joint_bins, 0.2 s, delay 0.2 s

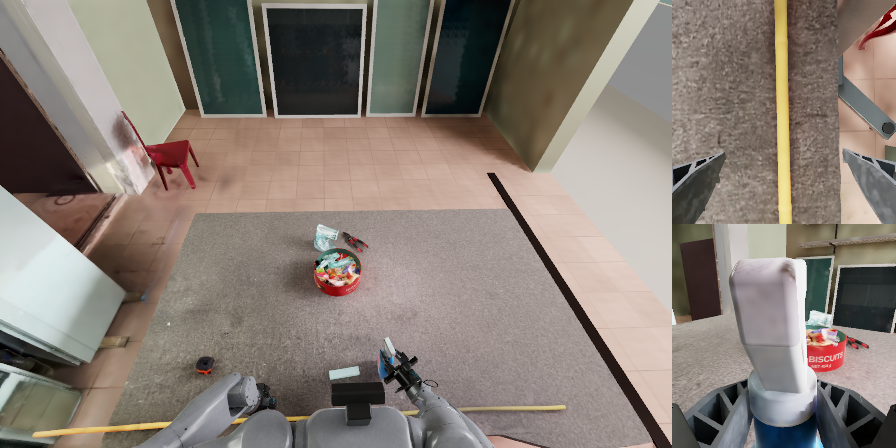R joints 42 39 -98 -122 28 -22 -3, 319 -150 202, 86 49 -9, 50 -87 0, 30. L joints 7 15 36 -134 0 22 -49, 151 282 100, -1 -21 -98, -100 1 0, 82. Camera -112 58 1326, 69 -3 -72, -3 -100 1

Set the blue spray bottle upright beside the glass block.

130 129 126 130 127 127 129 0 128 128 128 128 128 128 128 254
